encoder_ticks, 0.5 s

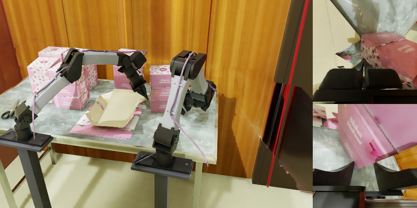R joints -16 118 57 2 -73 -86, 422 -275 43, 41 88 -24, 84 -27 47, 64. L joints -40 147 134 -49 10 -69, 415 -117 60, 24 -43 -87, 38 -78 49, 0. Camera -822 -501 760, 84 23 -50, 26 -97 0
1861,3387,2700,2067,1213,1067,64,1596,3721,3575,1489,2165,1268,0

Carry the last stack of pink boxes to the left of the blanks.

1862,3389,2701,2068,1213,1067,64,1593,3725,3582,1492,2172,1268,0
